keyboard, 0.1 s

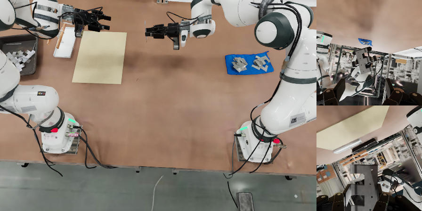R -46 844 773, -100 9 -2, -2 -43 -90, 51. L -244 804 792, 97 25 -1, -4 17 98, 76. Camera 1067, 2 93 37, 100 -2 0

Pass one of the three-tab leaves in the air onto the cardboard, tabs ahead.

R> a10 f1 x19 L> d2 f1 w2 k2 l1 x1
